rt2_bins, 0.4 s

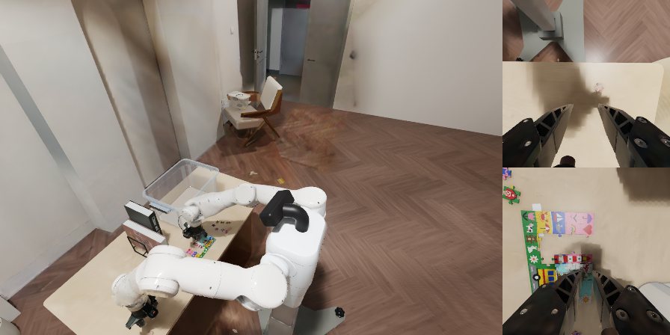R 547 -20 18, 7 2 -100, 99 8 7, 18. L 419 393 72, 0 0 -100, -11 99 0, 39. Camera -158 501 1169, 43 -67 -61, -84 -54 0

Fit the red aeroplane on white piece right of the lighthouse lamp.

0 127 128 127 128 128 128 210 128 128 128 128 128 128 137
